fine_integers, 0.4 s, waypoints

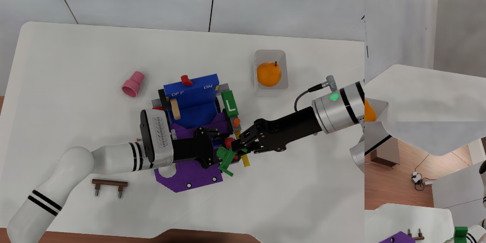R 299 -82 334, -22 79 -57, 14 61 78, 15. L 343 -70 167, 22 -90 -38, -97 -25 3, 34. Camera 160 18 920, 30 1 -95, 2 -100 0
29920,-8163,33417,-434,-25715,-12871,1549,34296,-7021,16683,17153,-13006,11244,3356

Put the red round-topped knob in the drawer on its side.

29873,-8209,33393,-422,-25693,-12840,0,34475,-7813,16385,17124,-13030,11253,0
